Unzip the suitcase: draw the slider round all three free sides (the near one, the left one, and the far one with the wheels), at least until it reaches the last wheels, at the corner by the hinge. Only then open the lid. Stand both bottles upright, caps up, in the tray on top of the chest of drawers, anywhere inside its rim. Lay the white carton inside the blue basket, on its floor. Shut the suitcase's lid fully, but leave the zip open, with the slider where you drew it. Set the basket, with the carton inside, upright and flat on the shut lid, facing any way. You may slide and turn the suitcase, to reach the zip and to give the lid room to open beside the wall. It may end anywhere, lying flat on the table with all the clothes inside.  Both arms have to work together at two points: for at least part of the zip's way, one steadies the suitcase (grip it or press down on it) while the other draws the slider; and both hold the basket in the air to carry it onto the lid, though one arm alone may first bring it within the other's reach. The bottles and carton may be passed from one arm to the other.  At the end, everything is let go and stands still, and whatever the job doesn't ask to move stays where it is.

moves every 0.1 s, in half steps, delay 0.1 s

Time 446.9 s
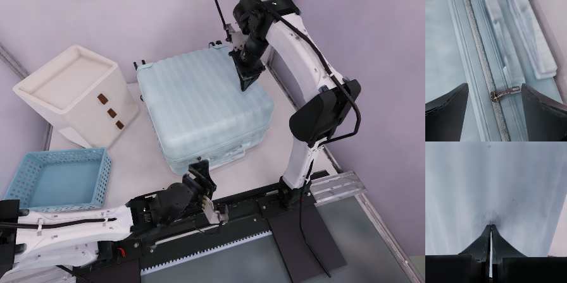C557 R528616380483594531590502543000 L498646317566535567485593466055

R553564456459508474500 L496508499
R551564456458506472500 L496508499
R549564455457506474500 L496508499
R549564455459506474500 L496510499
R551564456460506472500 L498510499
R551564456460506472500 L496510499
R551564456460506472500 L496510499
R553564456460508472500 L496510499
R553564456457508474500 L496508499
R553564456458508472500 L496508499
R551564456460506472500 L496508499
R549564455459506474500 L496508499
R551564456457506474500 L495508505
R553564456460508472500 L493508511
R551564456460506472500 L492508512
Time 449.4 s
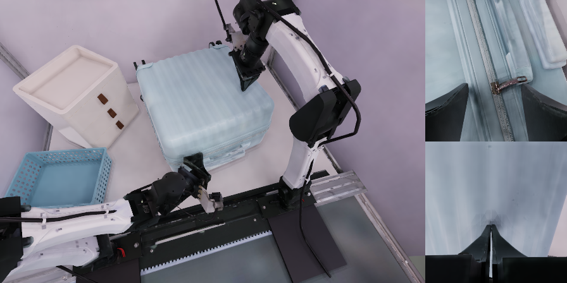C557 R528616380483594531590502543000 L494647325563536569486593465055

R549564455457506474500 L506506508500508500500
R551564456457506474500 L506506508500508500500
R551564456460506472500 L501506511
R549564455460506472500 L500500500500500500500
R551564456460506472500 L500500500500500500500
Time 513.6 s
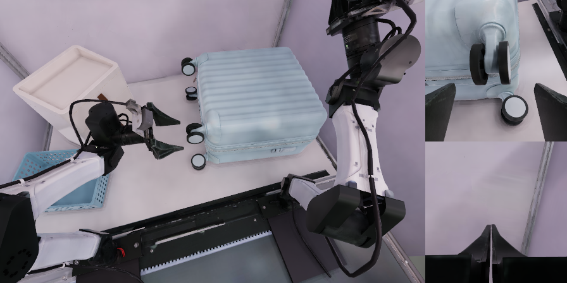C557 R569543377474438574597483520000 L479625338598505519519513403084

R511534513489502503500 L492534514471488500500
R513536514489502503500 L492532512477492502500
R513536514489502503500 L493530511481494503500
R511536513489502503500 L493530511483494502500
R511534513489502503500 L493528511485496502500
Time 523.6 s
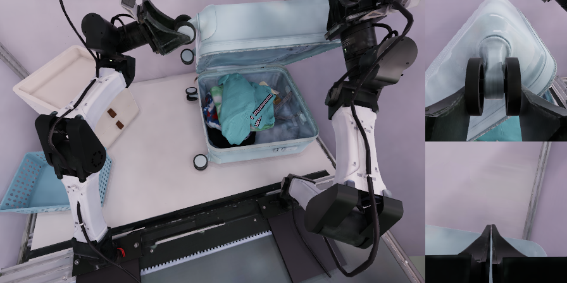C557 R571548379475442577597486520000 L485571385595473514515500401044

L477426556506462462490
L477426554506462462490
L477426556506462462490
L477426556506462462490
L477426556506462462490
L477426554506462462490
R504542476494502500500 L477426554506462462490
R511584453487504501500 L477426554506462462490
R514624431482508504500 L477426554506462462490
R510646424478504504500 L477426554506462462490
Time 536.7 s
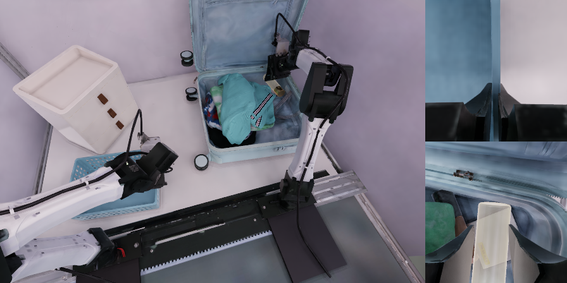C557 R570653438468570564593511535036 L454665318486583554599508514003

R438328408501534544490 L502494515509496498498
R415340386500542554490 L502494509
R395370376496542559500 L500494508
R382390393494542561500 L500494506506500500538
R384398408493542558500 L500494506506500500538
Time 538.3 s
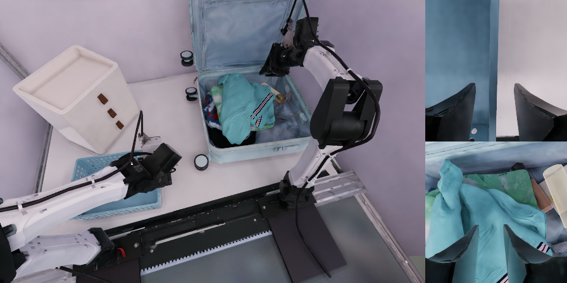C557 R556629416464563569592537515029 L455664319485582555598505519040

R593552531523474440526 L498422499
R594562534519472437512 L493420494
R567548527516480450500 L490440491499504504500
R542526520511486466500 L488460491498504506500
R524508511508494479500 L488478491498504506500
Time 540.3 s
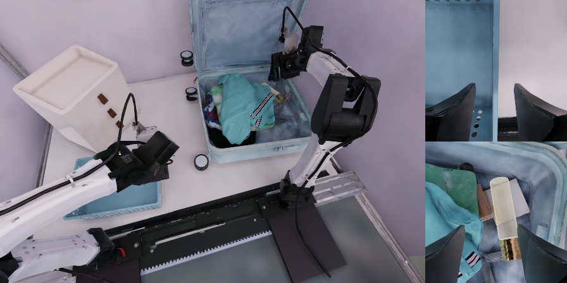C557 R569638421472564572594502535057 L455652319486582556598505518040

R510502503
R510502503
R508502502
R507502504
R507502504
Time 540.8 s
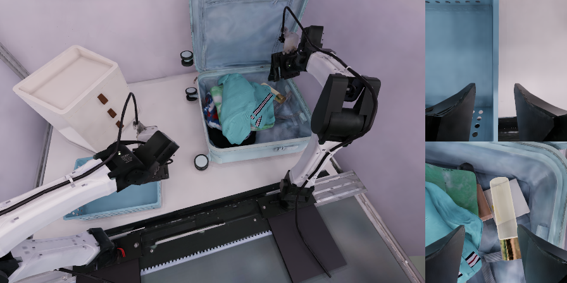C557 R569638421472564572594502535057 L455651319486582556598505517040

R508502502
R508502502
R504526522497494497500
R501548542494486498500
R501548542494486498500
R498548553496480501500
R495536555499476504500
R493522548501478504500
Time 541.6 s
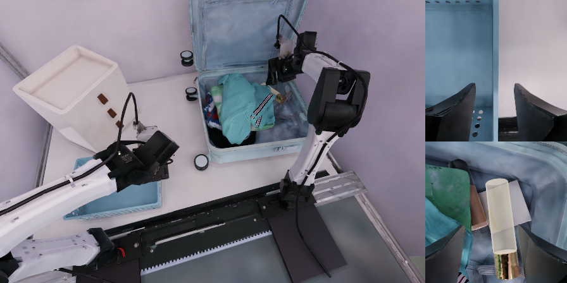C557 R570647426469567567592502540057 L455651319486582556598505517040

R491536533496480505500
R491538518495484505500
R491530516499486504500
R492538512499490504500
R495532505497492503500
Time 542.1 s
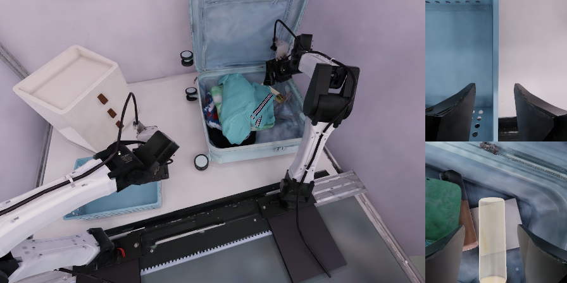C557 R569655433463567564588504548057 L455651319486582556598505517040

R495530503499494504500
R494530500
R496530501
R496528499
R498528499
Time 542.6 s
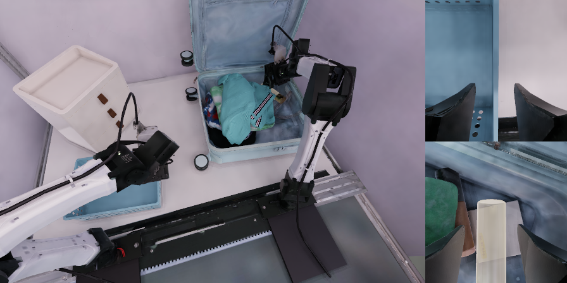C557 R569659433461567563587504550057 L455651319486582556598505517040

R501532498
R501538498
R501544496
R504544495494500500500
R504534495
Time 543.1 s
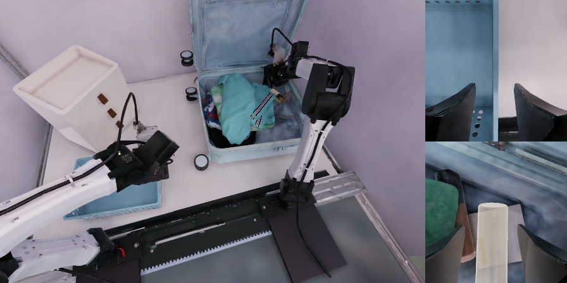C557 R568662434459566563586505551057 L455651319486582556598505517040

R505520497
R504512499
R506512500
R506510500499500498460
R506512500499500498460
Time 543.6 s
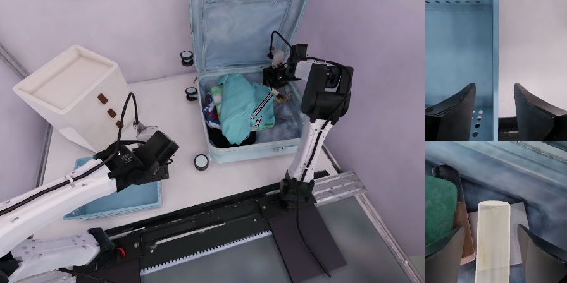C557 R568664433459566562586505551052 L455651319486582556598505517040

R506512500498502499460
R504512499498502499466
R504512499498502499466
R504512499498502499466
R505512497
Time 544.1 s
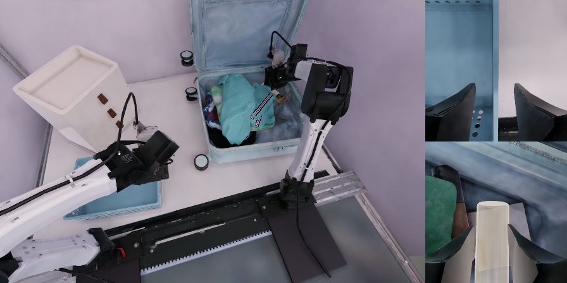C557 R568664433459566563586505551035 L455651319486582556598505517040

R504512499
R504510499
R505512497
R505510497
R505512497
R505512497
R505510497
R505510497
R505512497
R505512497
R505512497
R505512497
R505510497
R505510497
R505510497
R505510497
R505510497
R505510497
R505510497
R505510497
R503510497
R505510497
R507494498
R509478498
R514480502
R519482505
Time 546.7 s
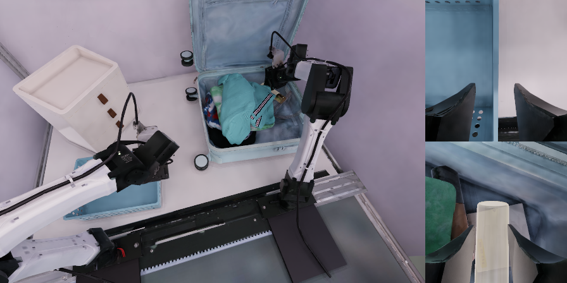C557 R568664434459566563586505551035 L455651319486582556598505517040

R517488505
R512494503
R510494503
R508494502
R510494503499500498514
R510494503499500498508
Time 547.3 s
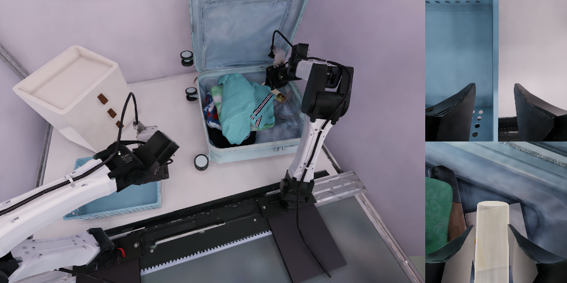C557 R569663434459566563586506550035 L455651319486582556598505517040

R510494503499500498508
R505486504
R506486502
R506486502
R506486502
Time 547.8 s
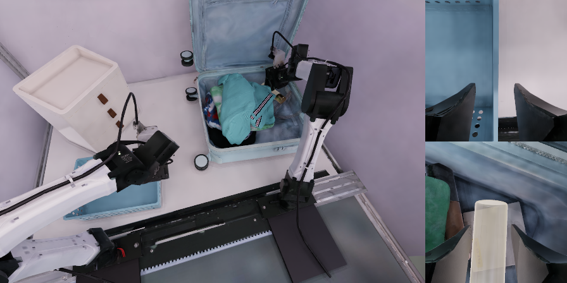C557 R569665434459567562586506551043 L455651319486582556598505517040

R506492502
R506498502
R506500502
R505500504
R506500502
R506500502
R506500502
R506500502501500498460
R506500502501500498460
R504500501501500498464
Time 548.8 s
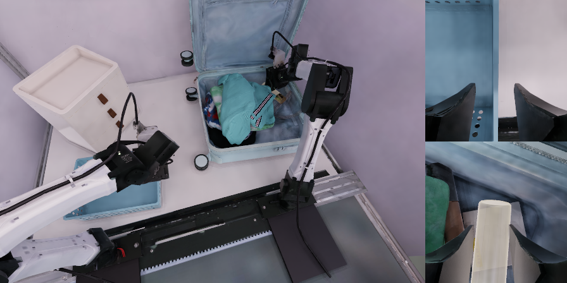C557 R569665434459567562586506551037 L455651319486582556598505517040

R504500501501500498464
R504500501501500498464
R504500501
R504500501
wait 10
R502488501
R502478501
R502464501
R500452500
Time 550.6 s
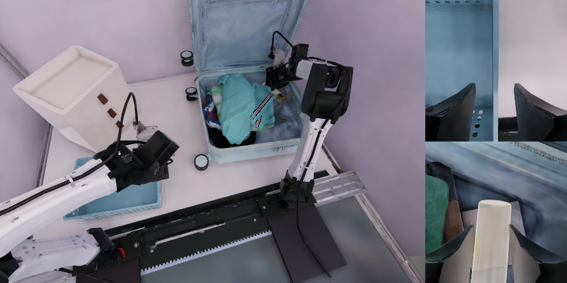C557 R570665434459568561586506551036 L455651319486582556598505517040

R499436502
R500420506506502502490
R499404510510502503490
R499394512512502501490
R495404511512502503490
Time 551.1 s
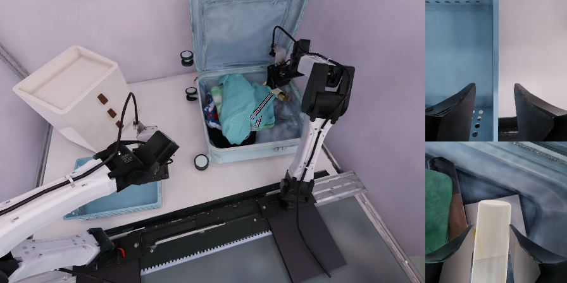C557 R571661433460571558586507551036 L455651319486582556598505517040

R495416511514502502490
R490430508514500504490
R488436507514500504490
R488436507514500504490
R488436507514500504490
R488436507514500504490
R488436507514500504490
R488438507514500504490
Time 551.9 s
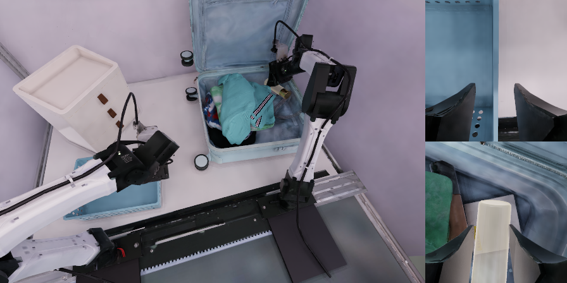C557 R572658433461571558586507550036 L455651319486582556598505517040

R488440507514500504490
R488452507512500503490
R486472507507500504490
R486486507
R486488505
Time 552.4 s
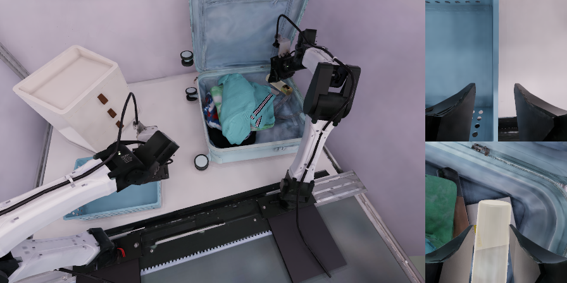C557 R572652433461569561586504550036 L455651319486582556598505517040

R486488507
R486488507
R486488507
R486488507
R486488507
R488488505
R492490506
R492490506
R492490506
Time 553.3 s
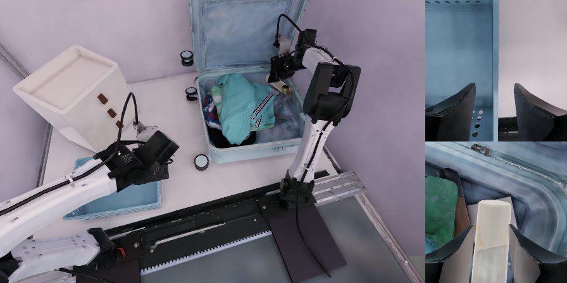C557 R572652433461569561587505549036 L455651319486582556598505517040

R492490506
R492490506
R482444504503500505490 L509458505507514498500
R471400498504502509490 L518414509514530493500
R443370482502508517490 L524390527529548491507
R413370460497512526490 L524384540538562490507
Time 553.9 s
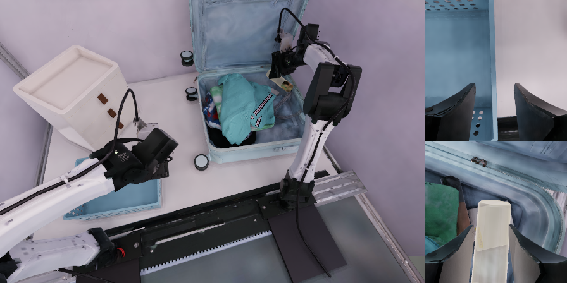C557 R572644435462566564588505547036 L457646321490579560599504512040

R380394432488516536490 L522400548543572493509
R367418426484518543490 L525410559548574499500
R368438423481520547490 L535410561553578504507
R375454425477520546490 L542410557556580507500
R385450436482520545490 L547406556559580510507
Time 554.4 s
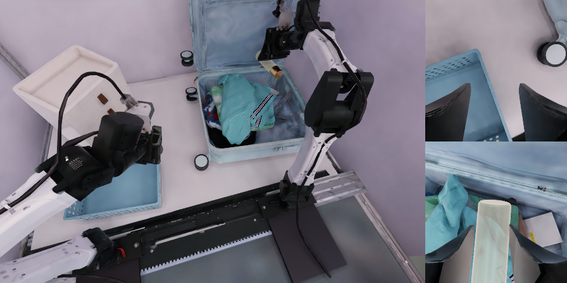C557 R551617425454556569588522541036 L458625330517560579597502478052

R390440445485520541490 L549402555563578511500
R394434446487518540490 L550400551569576513506
R398430447489518541490 L551400547572574516500
R400430448489518541490 L549398542578570517507
R400432450490518543490 L546396537582566520505
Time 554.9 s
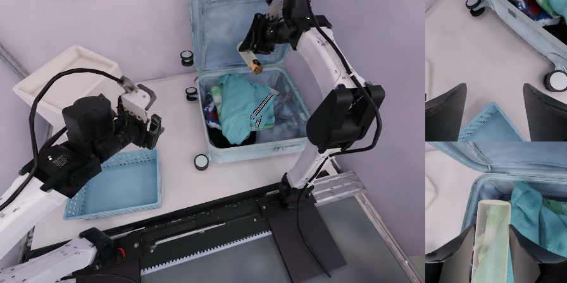C557 R530599412446546570582546534036 L461609341543534584583522449060

R399436452490516545490 L545396533585564521507
R397438453489516549490 L544398529585560523500
R398440456486514550490 L545404527586558526507
R398438456486514552490 L546408523586556527500
R399436458487512555490 L545410518587554530500
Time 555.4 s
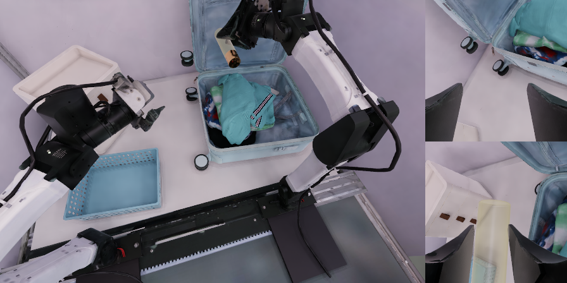C557 R510581398437531571567568530036 L464592349563505577562556445069

R401432459487512555490 L540406513590552529500
R401428459489510557490 L535400508594550528500
R401424461488508559490 L529388500596548526500
R403420461488508561490 L527386493600546527500
R403416459487506563490 L525392486600542529500
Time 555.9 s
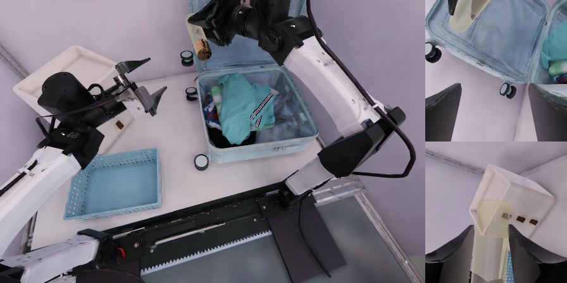C557 R491565384429514569541587526036 L468581356580486559540585465071

R434440482489508547490 L543408487597538531500
R464462503494510531490 L559422489591534531500
R489482524497512518490 L552446485566526524500
R494492529499512510490 L539470479543520518500
R493498525500510506490 L526488474524514511500
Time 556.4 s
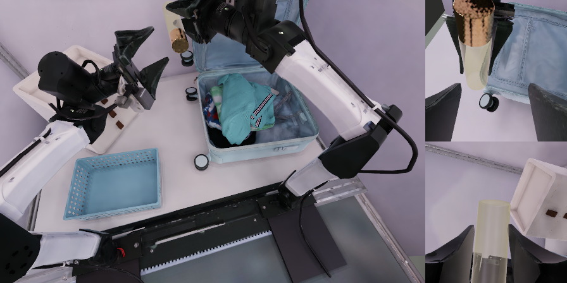C557 R482556377427502568522595520036 L473567359590476536524597504071

R493500525501508504490 L519494476514512508500
R491500525503508503490 L515496481509510505500
R492500523503508503490 L515498483507510504500
R492502523503508503490 L515498483505510504500
R492502523503508503490 L514500485505510504500
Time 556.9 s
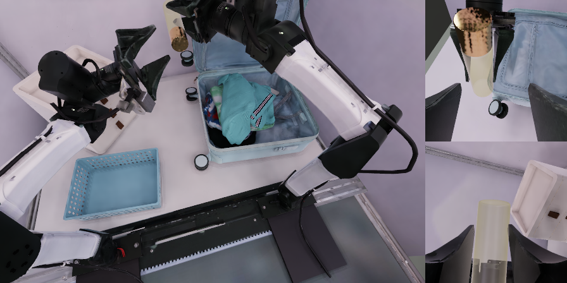C557 R482556378427502569521596519036 L474566358591476533522597510071

R490502522503506503490 L514500485503510503500
R490504522501506502490 L514500485503510503500
R490504522501506502490 L514502485503510505500
R490504522501506502490 L514502485503510505500
R490504520501506502490 L514502485503510505500
R490504522501506502490 L514502487501510504500
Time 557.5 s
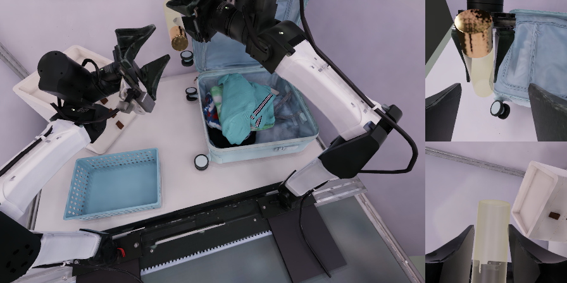C557 R482555378428501569520596520036 L474565358591476533522597511071

R490506522502506501490 L514502487501510504500
R490504522502506501490 L514504487501510502500
R490506522502506501490 L514506487501510504500
R490504520502506501490 L514506487499510504500
R490506522502506501490 L514506487499510504500
R490506522502506501490 L514506487499510504500
R490506522502506501490 L516506488499510504500
R490506522502506501490 L514506487499510504500
R490506522502506501490 L514506487499510504500
R490506520502506501490 L513506489499510504500
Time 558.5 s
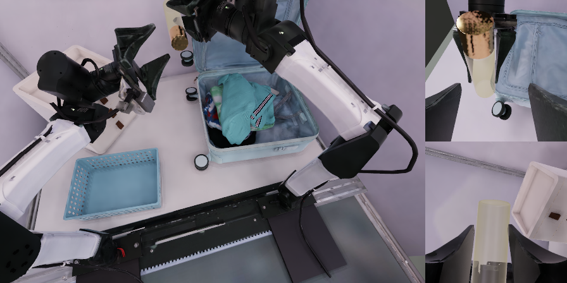C557 R482555378428501569520596520036 L474565358591476533522597512071

R489508518 L514506487499510504500
R491508512 L516506488499510504500
R492506506 L516506488499510504500
R493504504 L514506487499510504500
R493506504 L513506489499510504500
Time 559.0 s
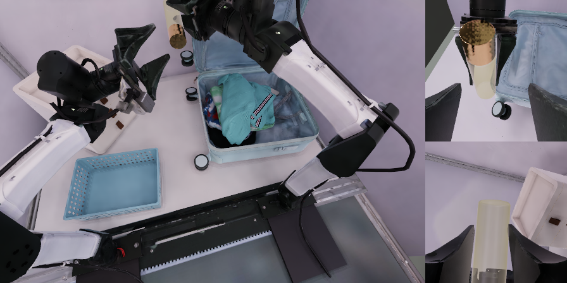C557 R482555380430500571520596520036 L474565358591476533522597512071

R493506504 L513506489499510504500
R493506504 L514506487499510504500
R493506504 L521494483499502502500
R493506504 L529484479499494502500
R493506502 L537474479498490499500
R493506502 L536464481500486500500
R493506504 L531464492502488501500
R493506504 L528478505500490500500
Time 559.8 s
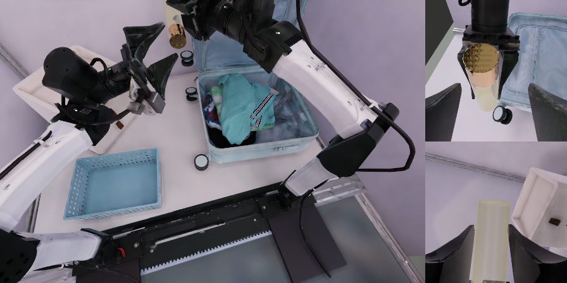C557 R482555380430500571520596520036 L480562355590476535521597512071

R493506502 L526492511498494501500
R493506502 L520504512
R493508504 L521508514
R493506504 L521510514
R493508504 L526506511
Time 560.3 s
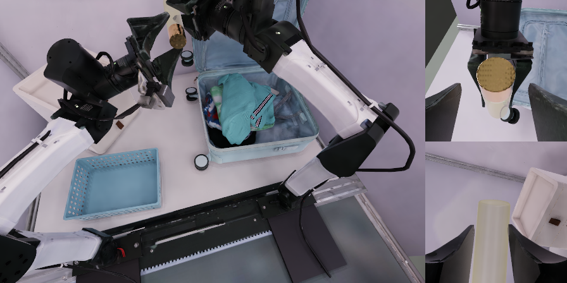C557 R482555380430500571520596520036 L483558356588475539521597514071

R493508502 L529504508
R493506502 L529504506
R493508504 L523504506
R493508504 L517506505
R493508504 L514508502
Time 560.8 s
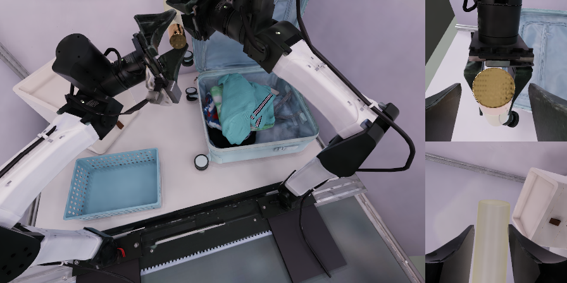C557 R482555380430500571520596520036 L486558358588475540521597514071

R493508504 L513508499
R493508504 L513506499
R493508502 L511506499499504502460
R493506502 L511506499499504502460
R496504501 L511506497499504502460
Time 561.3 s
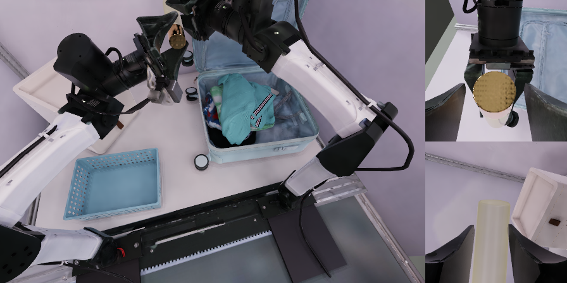C557 R482555381430500571520596520036 L486558358588475540521597514048

R496504499 L511504497499504502465
R496504499 L511504497499504502465
R496504499 L511504497499504502466
R496504499 L511504497
R496504499 L511504497
R496504499 L509504498
R496506499 L509504498
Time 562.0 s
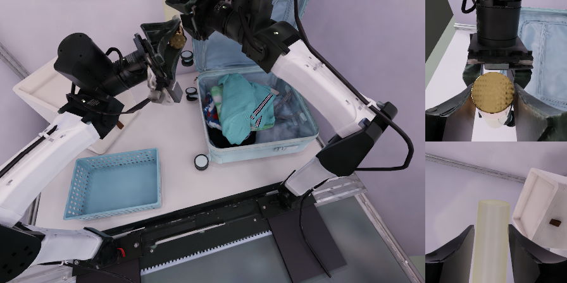C557 R482555381430499571520596520036 L486558358588476540521597514035

R496506499 L509506498
R496506499 L509506498
R497506497 L509506498
R497506497 L509506498
R497506497 L509506496
R497508497 L507506496
R497506497 L507506496
R497506497 L507506496
R497508497 L507506496
R497508497 L507506496
R497506497 L507506498
R497506497 L507506498
R497506497 L507506498
R497506497 L507506498
R497506497 L507506498
R497506497 L507506498
R497506497 L505506497
R497508497 L505506497
R497506497 L505506497
R497506497 L505504497
R497506497 L505504497
R497506497499498498521 L505504497
R497506497499498498521 L505506497
R497506497499498498521 L505504497
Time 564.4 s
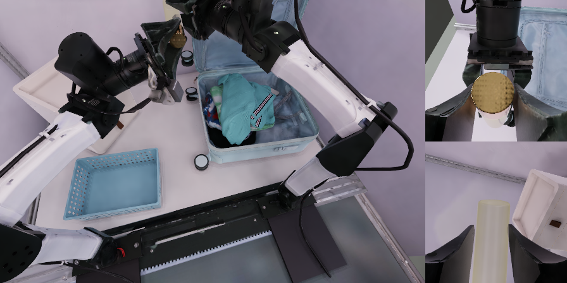C557 R482555381430499572520596520045 L487559359589476540520597513035

R498508499 L496496499
R500504500 L490492499
L490490499
L490490499
R518502496 L459492499497496495490
R535500495 L427494501493492494490
R552498493 L389494513475480487490
R567494489 L354492525456466478490
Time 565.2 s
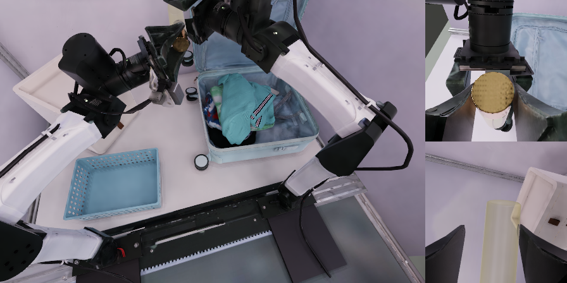C557 R481556380429501571521596519057 L487560359590478538519598510035

R588522513507504483500 L337490535442452468490
R596560534508506463500 L337484535440444461490
R593606561507506444500 L334482532442440455490
R585644575502504432500 L323476533445434452490
R581660574499498429494 L309468531450430447490
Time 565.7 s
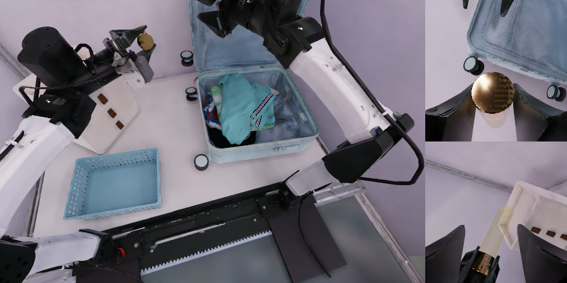C557 R497556385433501575531591526057 L464565366575487565534592479035

R581664574497496429494 L302462527456428447490
R584666573495492428494 L308460518461428444490
R587662567496490431500 L313462516464430442490
R591658562496488432500 L320474515469430440490
R592648558497486435500 L321492520469428440490
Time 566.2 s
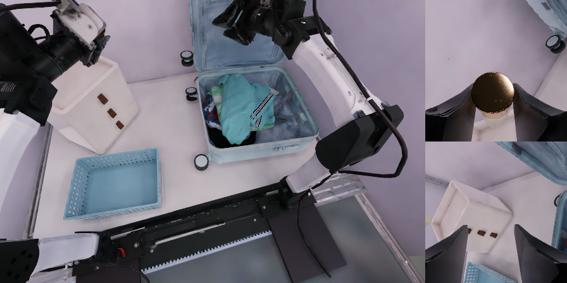C557 R512577401439523576563572528050 L433563373542496591567569473035

R594642557498484439500 L315512516471426438490
R597636555499484444500 L312514513473424439490
R601628556500482448494 L310504506481422439490
R601620554501482451494 L310492504487420441490
R602616553503480451494 L318486498493420440490
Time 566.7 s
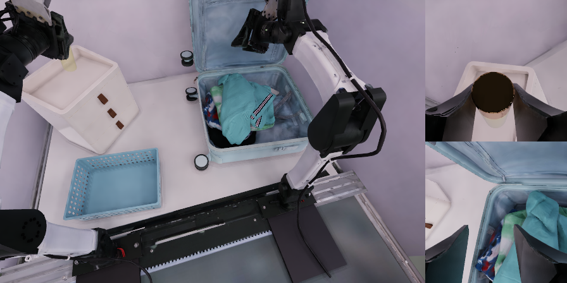C557 R528600415446542573582547533047 L403569380503513599593537492035

R600612550504478454500 L321484495496420439490
R599610546505472452500 L344516487500428446490
R600608544503468449500 L365546478502436453490
R593616538502464449500 L408542473504454470490
R588626528498460448500 L442514478509470484490
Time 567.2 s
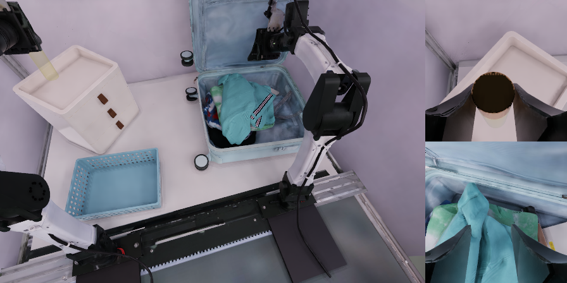C557 R546620427453554569588520544043 L378577382471528591596508528035

R570640511496464455500 L462470481516480496490
R556648501493468465500 L467454485518484501490
R536608489494478478500 L467454485518486503490
R526574486495486488500 L467454485517486505490
R520540487497492497500 L469454485517488505490
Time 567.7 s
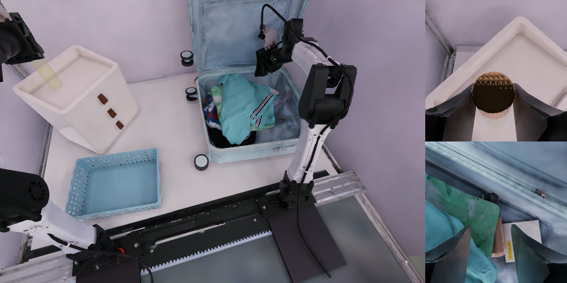C557 R555642431455566561581500559043 L376582381467533589594503534035

R518522488 L467454485517488505490
R516522486 L469454485517488505490
R515524481493500502500 L469454485517488505490
R513524481491500504500 L469454485517488507490
R514526479491500504500 L469454485517488507490
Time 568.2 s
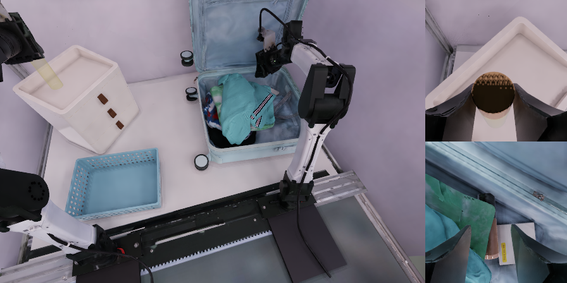C557 R555642432456565561579496561043 L376582381467533589594502534035

R514526479491500504500 L469454485517488507490
R514526479491500504500 L469454485517488507490
R514526479491502504500 L469454485517488507490
R514526479490502506500 L471456486517490507490
R514526479490502506500 L476458487515492504490
R514524479490502506500 L486462490514494504490
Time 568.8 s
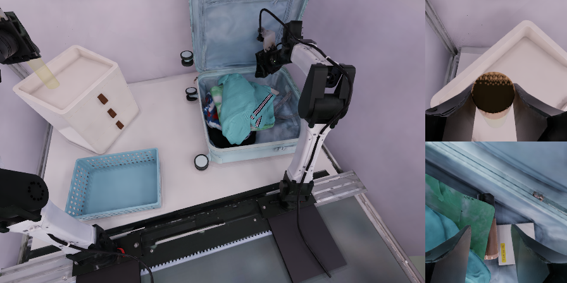C557 R555642433456565561579496562043 L373581381464531588593503537035

R514524479490502506500 L498466493512498503490
R514524479490502506500 L502466494512500503490
R514524479490502506500 L502468494512500503490
R514524479490502506500 L502468494510500503490
R513520481491502504500 L502470492509500505490
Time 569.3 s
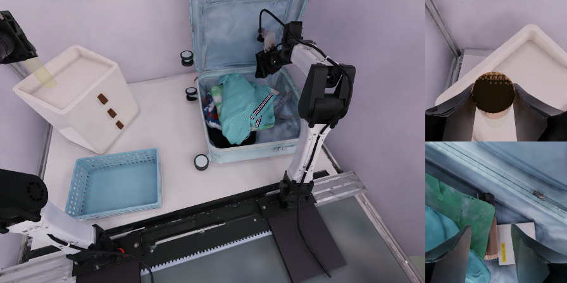C557 R556644432455566561579497561043 L372580380462529588592502539035

R508510486493500502500 L502470492509500505490
R500500492 L502470492509500505490
R494500492 L502470492510500503490
R494500492 L502470492510500503490
R496500493 L502470492509500505490
R496500491 L502472492509500505490
R515508483496484501500 L501490490506500502490
R532514473494468498500 L499508487
